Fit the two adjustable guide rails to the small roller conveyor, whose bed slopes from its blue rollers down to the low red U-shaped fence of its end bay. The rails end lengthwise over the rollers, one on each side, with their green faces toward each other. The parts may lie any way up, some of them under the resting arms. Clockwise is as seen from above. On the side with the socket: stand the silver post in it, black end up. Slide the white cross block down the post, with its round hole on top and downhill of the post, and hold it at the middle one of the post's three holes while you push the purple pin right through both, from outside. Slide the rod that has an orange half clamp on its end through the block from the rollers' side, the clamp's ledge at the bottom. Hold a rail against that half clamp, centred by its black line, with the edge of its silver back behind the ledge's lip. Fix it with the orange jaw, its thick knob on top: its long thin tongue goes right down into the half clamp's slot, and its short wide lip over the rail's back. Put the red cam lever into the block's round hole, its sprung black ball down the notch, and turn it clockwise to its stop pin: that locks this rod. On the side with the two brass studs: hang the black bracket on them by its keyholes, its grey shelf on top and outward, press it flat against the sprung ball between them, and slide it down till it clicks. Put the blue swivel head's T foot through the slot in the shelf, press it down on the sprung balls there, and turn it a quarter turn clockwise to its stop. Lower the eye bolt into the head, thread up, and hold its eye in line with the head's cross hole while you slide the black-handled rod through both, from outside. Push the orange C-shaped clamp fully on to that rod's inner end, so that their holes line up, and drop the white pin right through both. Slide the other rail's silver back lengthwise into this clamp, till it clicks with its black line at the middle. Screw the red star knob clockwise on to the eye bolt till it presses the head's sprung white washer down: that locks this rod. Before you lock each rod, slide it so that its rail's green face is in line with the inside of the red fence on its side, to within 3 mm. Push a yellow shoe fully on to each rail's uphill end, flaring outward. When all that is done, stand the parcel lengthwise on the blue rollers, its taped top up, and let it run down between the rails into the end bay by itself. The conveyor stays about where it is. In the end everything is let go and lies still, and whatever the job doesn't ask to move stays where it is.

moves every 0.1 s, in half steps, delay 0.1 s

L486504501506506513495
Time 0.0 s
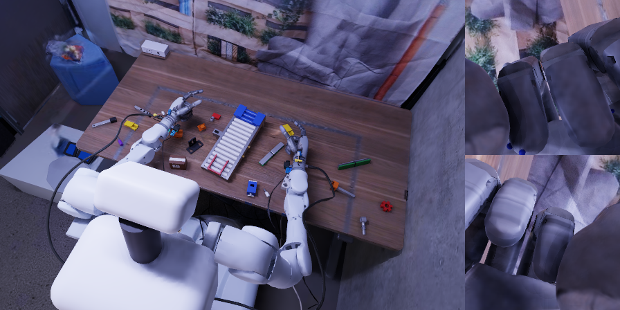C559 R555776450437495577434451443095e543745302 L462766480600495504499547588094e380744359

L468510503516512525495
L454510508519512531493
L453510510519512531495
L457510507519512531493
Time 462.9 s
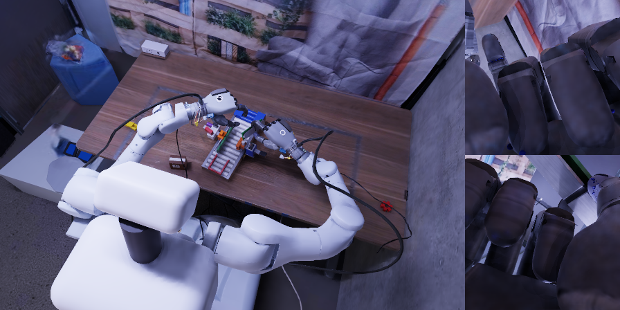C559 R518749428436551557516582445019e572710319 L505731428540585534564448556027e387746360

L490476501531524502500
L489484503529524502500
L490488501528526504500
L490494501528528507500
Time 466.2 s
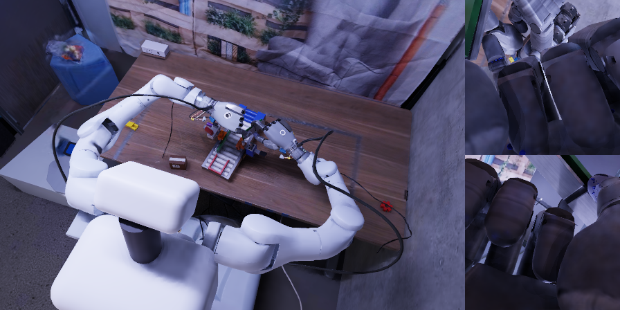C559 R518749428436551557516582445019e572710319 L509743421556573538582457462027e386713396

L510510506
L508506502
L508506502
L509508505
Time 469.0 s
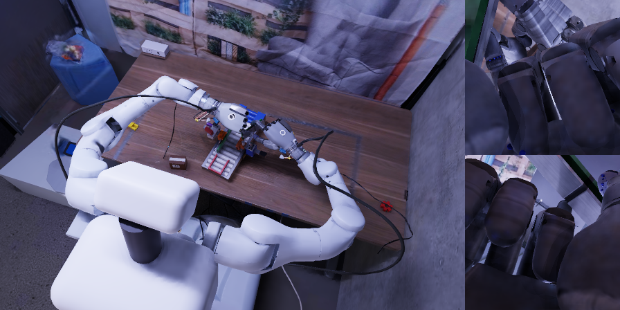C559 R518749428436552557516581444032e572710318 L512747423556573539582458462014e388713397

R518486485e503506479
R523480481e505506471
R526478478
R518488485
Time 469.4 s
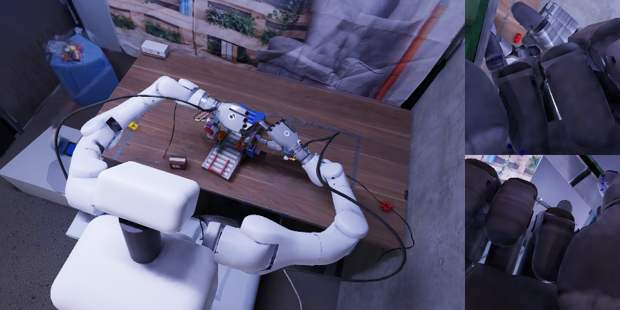C559 R521746425436552557516581444032e574709314 L512747423556573539582458462014e388713397

R506496494
hold
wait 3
R514504483 L486490488511498501490
R530508467 L470482476521496503490
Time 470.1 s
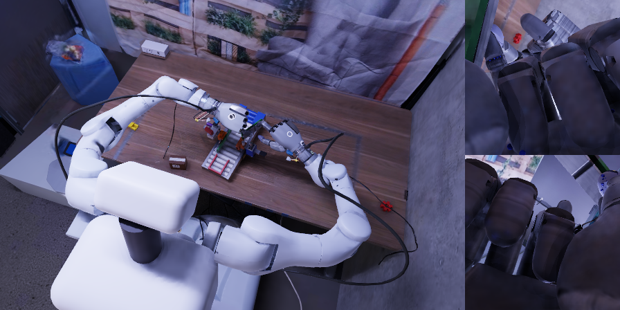C559 R523745423436551557516582444032e575708312 L511747423556573540582458461014e387713396

R535506458492502509500 L455478463529496505490
R532498456486506520500 L446482458534496505490
R515486469482508527505e501512457 L443490454535496506490
R497482482479506529505e497516461 L442500453535494506490
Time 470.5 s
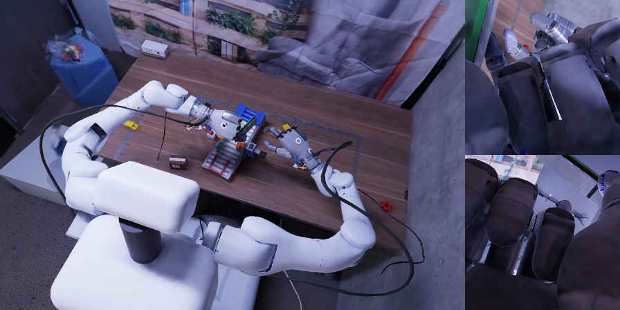C559 R529744416434549556509580441032e576708307 L505742417552566554584468457014e376713392

R488478489480506530507 L443524454534494508490
R490482490481506529505 L447544456532496509490
R490492490486504520500 L463542465519498506490
R489498491487502515505 L475552472511498504490
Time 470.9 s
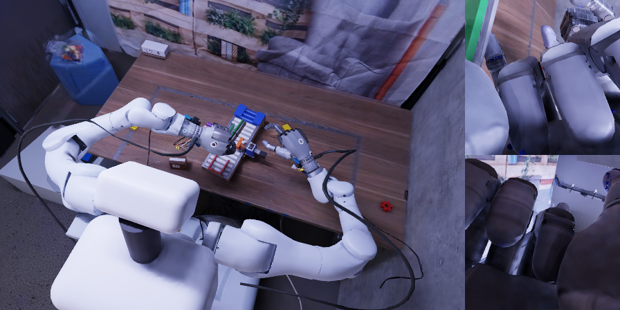C559 R528738414426541554488570430040e576709300 L494745409547551572587484454014e362712382

R490496494485504519505e496510475 L478564483512496502490
R491494492486504520500e495512472 L475576474511498504490
R490494490486504520505 L478580469507500504490
R491494492485504522505 L483582474505500503490
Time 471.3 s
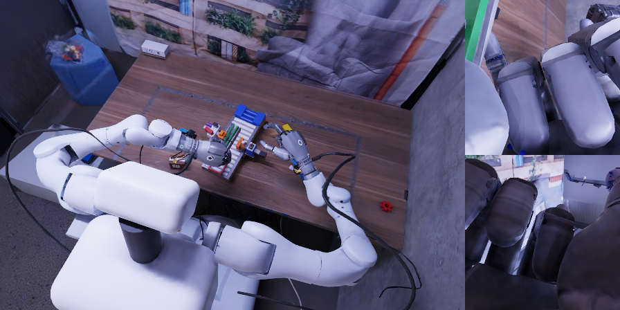C559 R527736413422535552477561424044e576710296 L490756407544543578589491455014e356714374

R490496494486504520500 L483580477503500502490
R486500492484504521505 L484582475502500504490
R487498490482504524505 L485584478504498505490
R487500490485504519500 L489570480
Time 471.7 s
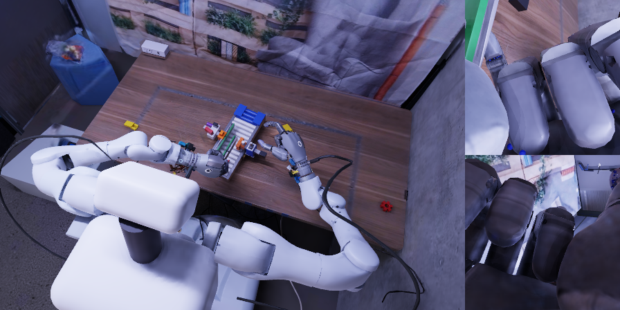C559 R525734413419528552465548420050e576709292 L487770405543539581589495455014e353717368

R485502489484504521505e497500473 L492564482500500500490
R484500491480506528505e498500471 L493562489504500500490
R485500489478506531507 L499566495
R484502488478506531505 L507558499
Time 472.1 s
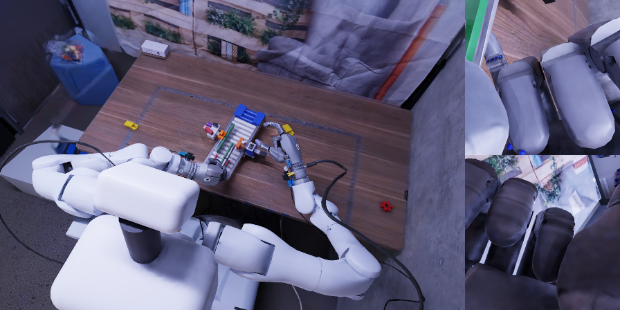C559 R524733411417519553454530417056e576708287 L485782403543536583589497455014e353721364

R484504488478506531507 L507532504
R479508488478506531506 L503512499
R481510489478506531500
R482510487478506531500
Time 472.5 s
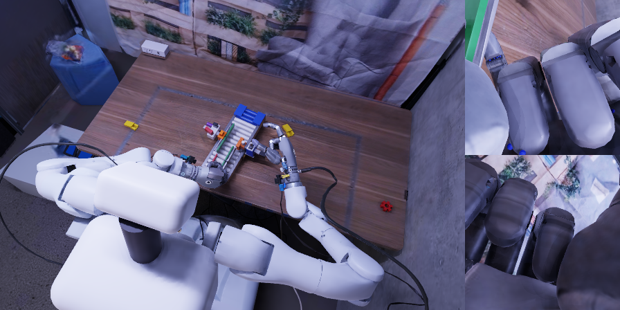C559 R522732410417508555445506416063e576705284 L486787404542537583589497455014e355724363

R484512488478506531500
R483514490479506532500e495504481
R483516490479506532500e494508483
R483516490479506532500
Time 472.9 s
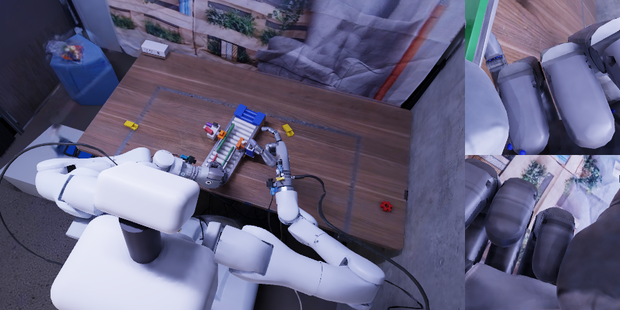C559 R519734409419498559443481420063e576704282 L486787404543537583589497455014e355724363

R483520490478506531500
R483526490478506531500
R484534488479504529500
R484538491481504529500
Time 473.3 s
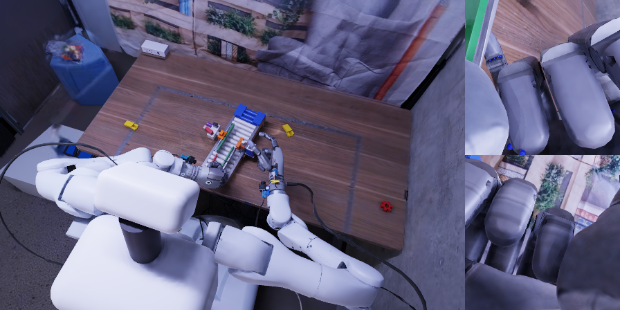C559 R517738407424489564446457428063e575706280 L486788404543537582589497455014e355724363

R484546491481506529500e486532485
R483552490479506532500e482536483
R484562491478506531500
R484570491478506531500
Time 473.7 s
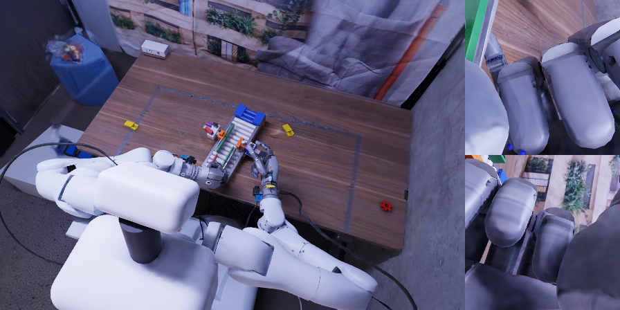C559 R515748406430483569455436438063e573711278 L486788404543537582589497455014e355724363

R488546493487504518500
R491550492488504516500
R491562495485506522500
R490560494486504520500
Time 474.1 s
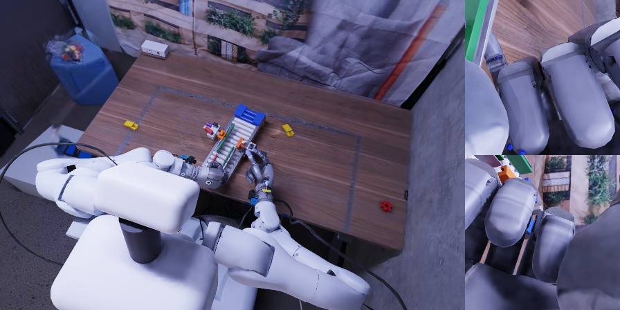C559 R513756405434480573462426445063e570716277 L486788404543537582589497455014e355724363

R488560498487504518500
R487564502486504520500
R485564503487504518500e472538493
R488538500492502509500e481526494
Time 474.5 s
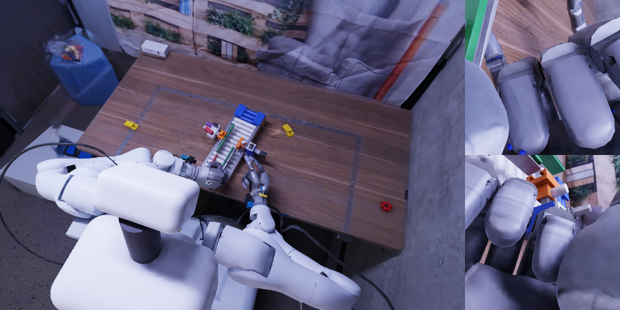C559 R511770405441478577473415455064e566723277 L486788404543537582589497455014e355724363

R491526508
R488524516499500502500
R485522519
R487518515
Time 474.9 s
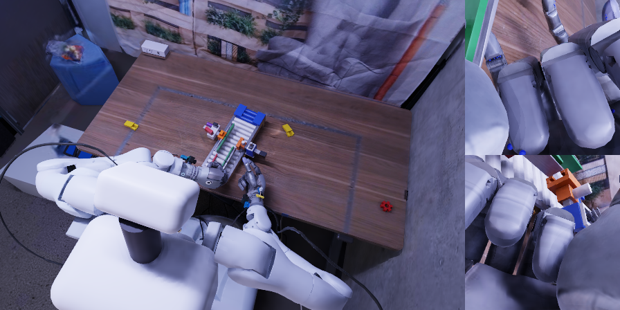C559 R509776407442478579476413458064e562728277 L486788404543537582589497455014e355724363

R489516512
R490514510499500502500
R491512508
R491512508
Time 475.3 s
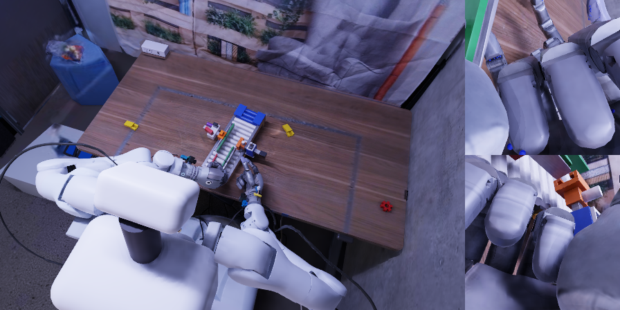C559 R508778409443477579476413458064e560731278 L486788404543537582589497455014e355724363

R491514508
R492510507
R494506503
R495502501
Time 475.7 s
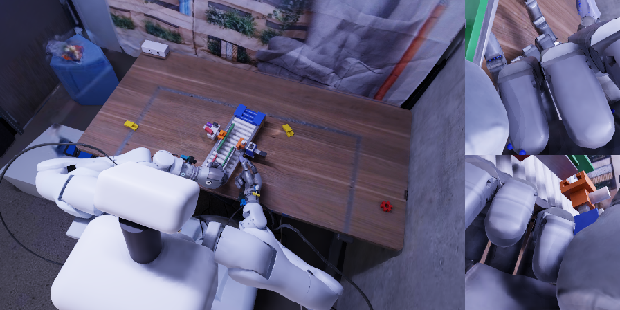C559 R506780411443477579477412458064e559733279 L486788404543537582589497455014e355724363

R496502500
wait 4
L502500501501502503490
L505502503504504505490
L505500503
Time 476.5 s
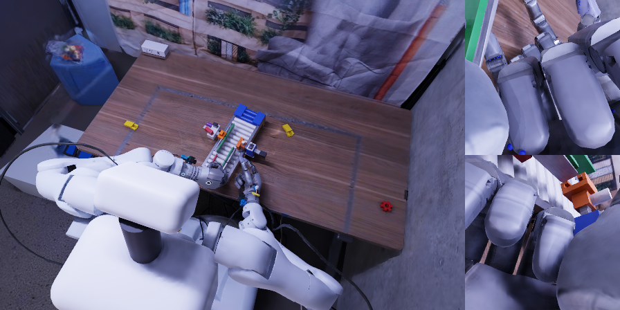C559 R506780411443477579477412458064e558733280 L486788404543537582589498455014e355724363

L504498500
hold
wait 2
L502496501
L502496501
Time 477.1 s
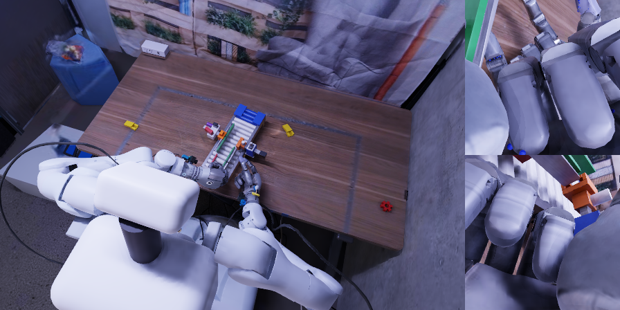C559 R506780411443477579477412458064e558733280 L487788404543537582589499454014e356724364

L502496504
L501498505497498501490
L501498505
L502496508
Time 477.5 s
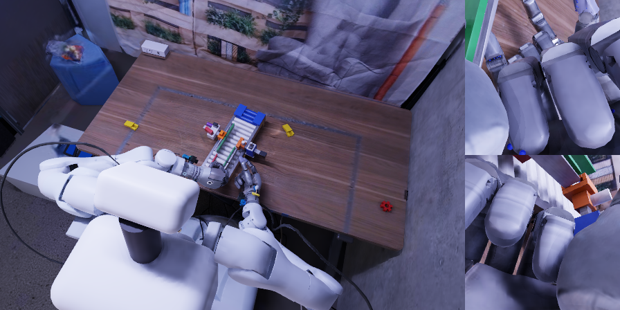C559 R506780411443477579477412458064e558733280 L487788404543538582589499454014e356724364

L503498511
L503498511
L502498508
L501498505
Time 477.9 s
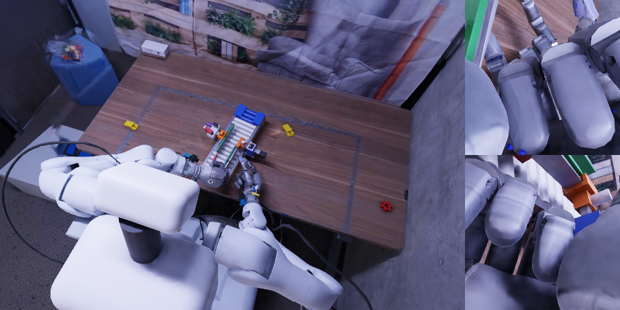C559 R506780411443477579477412458064e558733280 L487787404543538582589499454014e357725365

L501498505
L501498507
L501498507
L499498506
L499496506
L499496506
L501496507
L501498507
L499498506
L499496506
L499496506
L498496503
L496496502
L495496501
L492498498499500502490
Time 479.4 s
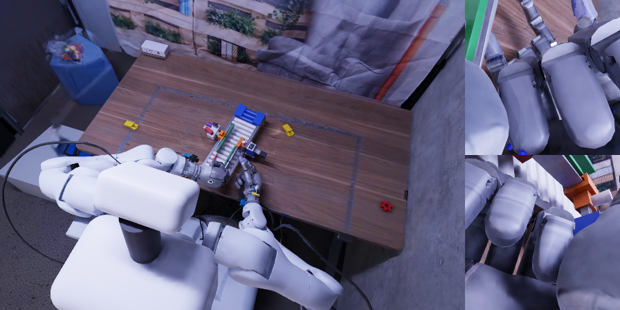C559 R506780411443477579477412458064e558733280 L488787404543538582589499454013e357724365

L491500495
L492500498497502501490
L494500499
L496500502
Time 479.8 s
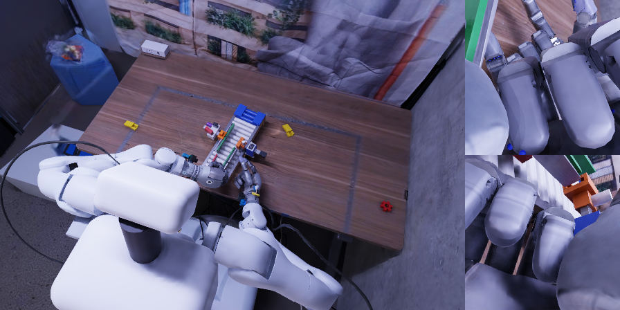C559 R506780411443477579477412458064e558733280 L487787403544539581588499453013e356724365

L498498503
L498498503
L498500503
L498500503
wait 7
L501498503501500503490
L501496503
L504494505
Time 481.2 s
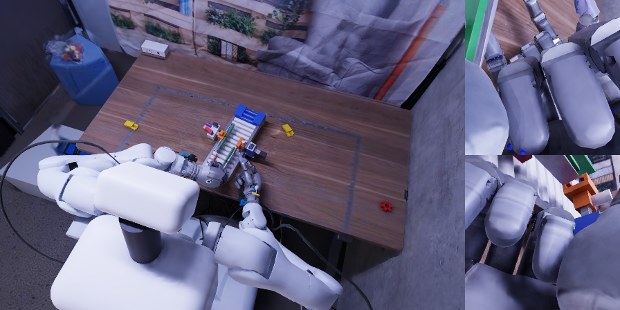C559 R506780411443477579477412458064e558733280 L486787404543540581588500453013e356723366

L505494503
L505498503
L502500504
L502500501
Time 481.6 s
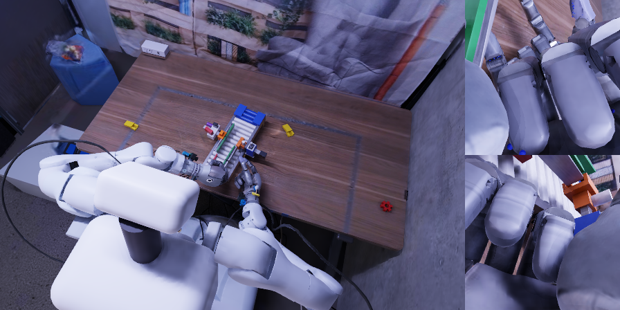C559 R506780411443477579477412458064e558733280 L487786405543540581588500453013e357723366

L503502499
hold
L503504499
L500504500
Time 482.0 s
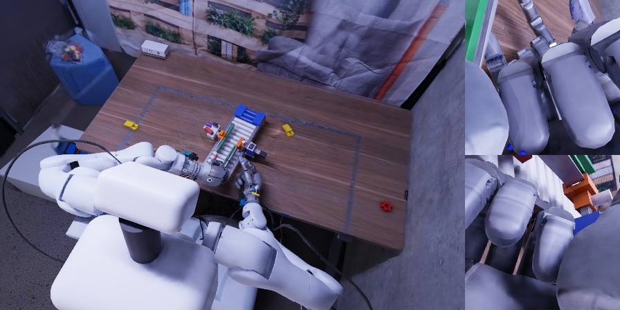C559 R506780411443477579477412458064e558733280 L487786405543540581588500453013e357723366

hold
L498500499
hold
hold
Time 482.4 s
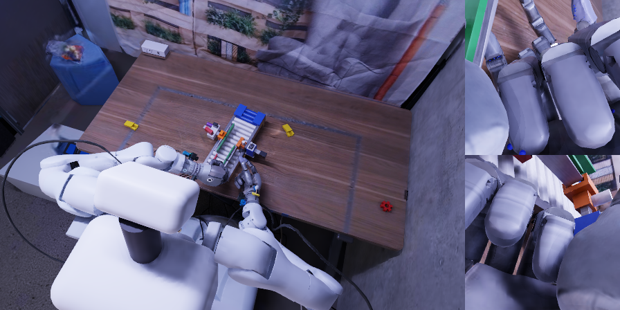C559 R506780411443477579477412458064e558733280 L487787405543540581588500453013e357724366

L500498500
hold
L501498498
L502498497
L504498498
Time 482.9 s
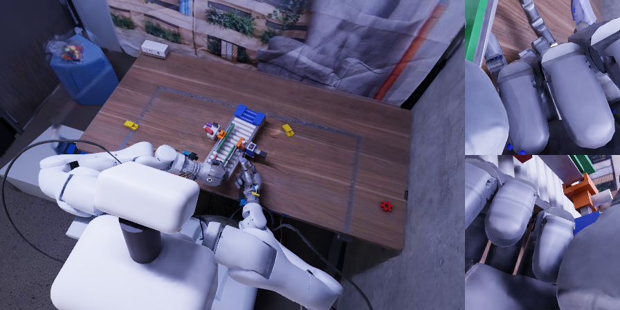C559 R506780411443477579477412458064e558733280 L486786405543540581588500453013e357723366

L502500501
L503502502
L504502505
L506500506
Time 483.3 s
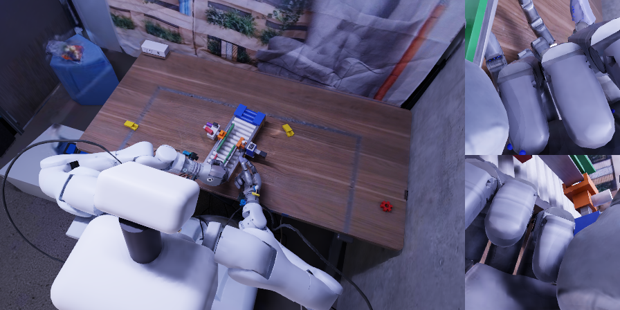C559 R506780411443477579477412458064e558733280 L487786405543540581588500453013e357723366

L502500504
hold
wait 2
L502500504501502503490
L503500511502504504490
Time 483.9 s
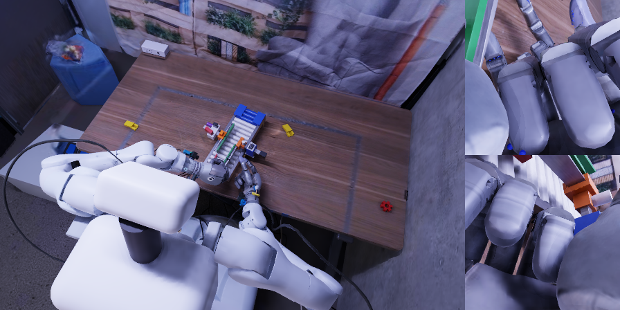C559 R506780411443477579477412458064e558733280 L487786406543540581588500453013e358724367

L505498512503504502490
L502498508
hold
hold
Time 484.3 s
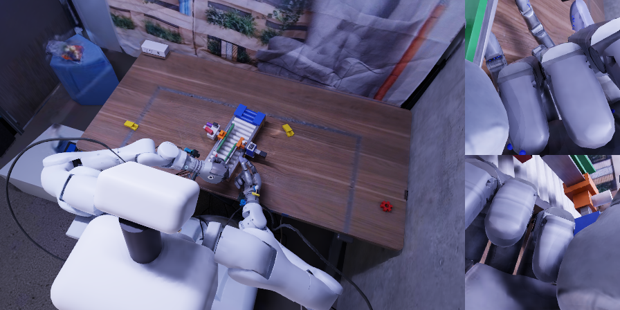C559 R506780411443477579477412458064e558733280 L488786408544539581587502451013e359724368

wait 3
L504498505501498503490
L508498509
L509494508
L504496505
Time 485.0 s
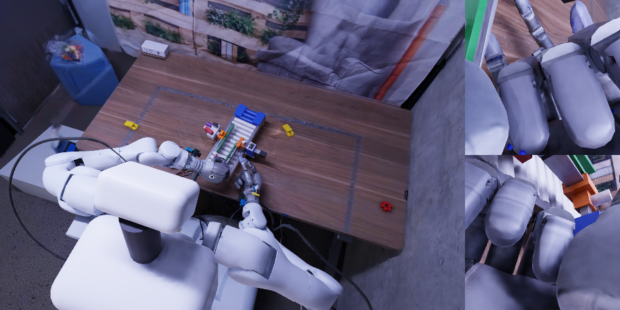C559 R506780411443477579477412458064e558733280 L488786409543540581587504452013e360724369

hold
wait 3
L504498505499498502490
L508496509
L508494509
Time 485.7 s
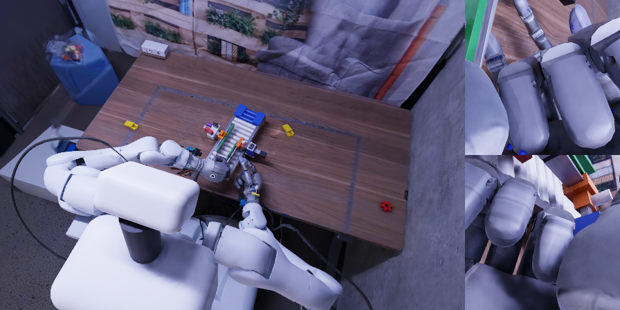C559 R506780411443477579477412458064e558733280 L489786409542540581588504452013e361725370

L503498506
hold
hold
hold
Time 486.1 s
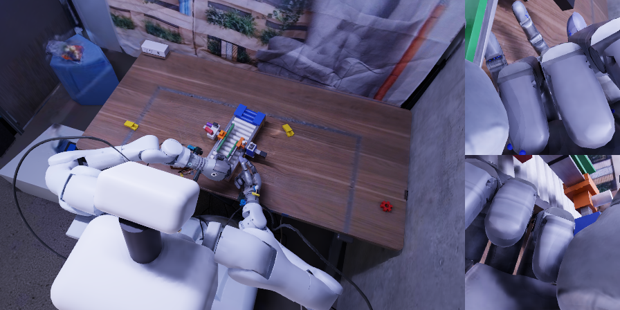C559 R506780411443477579477412458064e558733280 L490785410542540581588504453013e362725371

hold
L504500505
L506502510502500497490
L504502509
L501504503
hold
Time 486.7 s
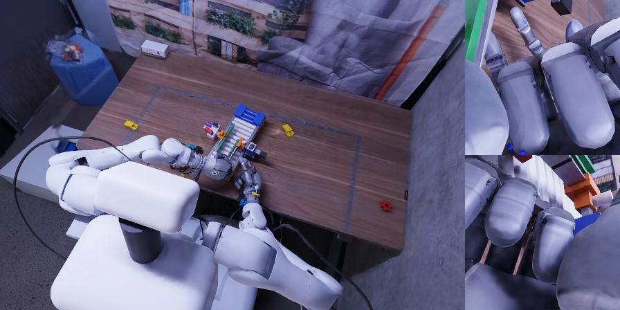C559 R506780411443477579477412458064e558733280 L491785412543539582588503453013e362725371

hold
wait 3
L504500505501502498490
L506500510
L504500509
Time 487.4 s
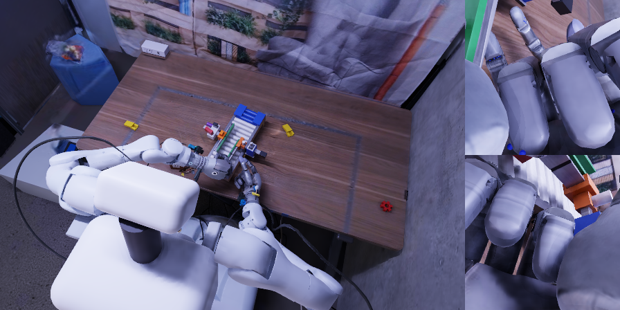C559 R506780411443477579477412458064e558733280 L491786412543539582588503452013e362725371

L501498505
L501500503
hold
hold
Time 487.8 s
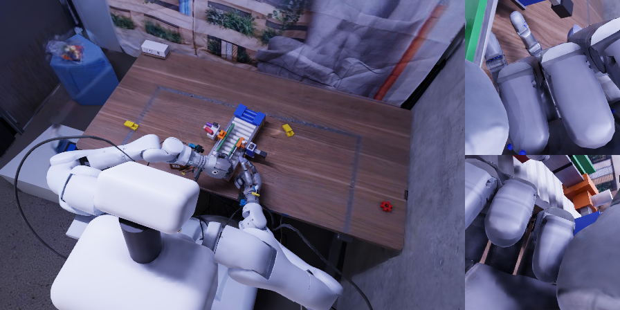C559 R506780411443477579477412458064e558733280 L491786414544538581588503452013e363726371

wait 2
L504498505499500497490
L506498510
L504500509
L503500506
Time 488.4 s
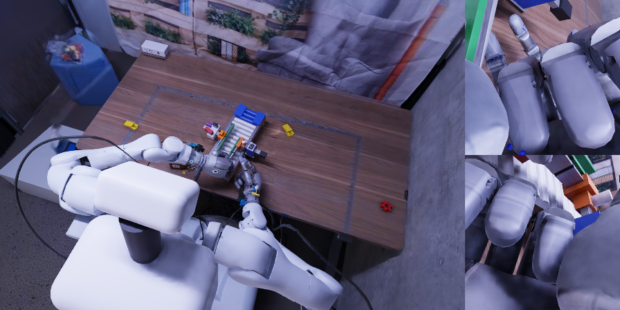C559 R506780411443477579477412458064e558733280 L492786414544538581588502452013e363726371

hold
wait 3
L502498504
L506498510
L504498509
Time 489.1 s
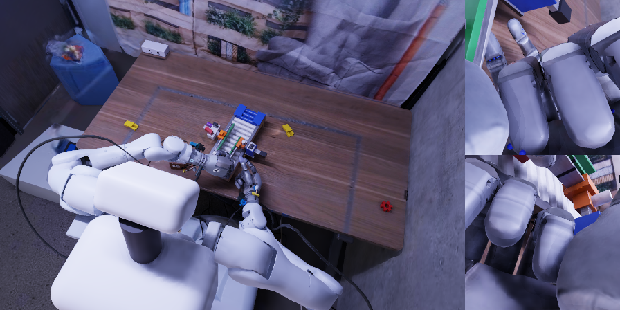C559 R506780411443477579477412458064e558733280 L493785415544538581588501452013e364726372

L501498505
L501500503
hold
hold
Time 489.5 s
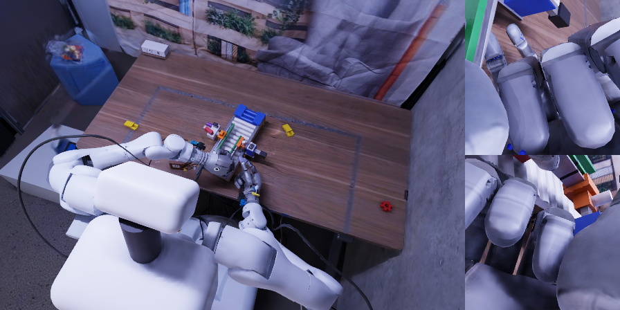C559 R506780411443477579477412458064e558733280 L493785417544538581588501452013e365726372

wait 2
L501500505502502501490
L504498509502502504490
L504498509
L505498507
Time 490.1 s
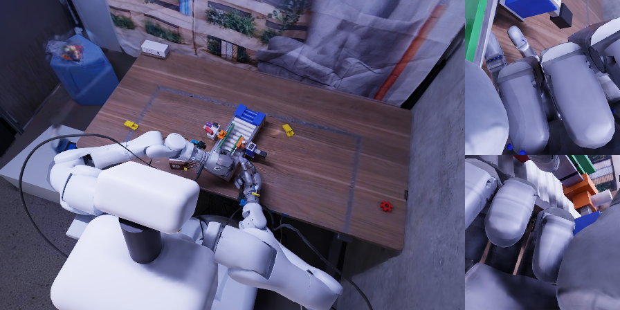C559 R506780411443477579477412458064e558733280 L494785418544538581587503451013e365726373

L501500505
hold
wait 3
L504498505
L506498510
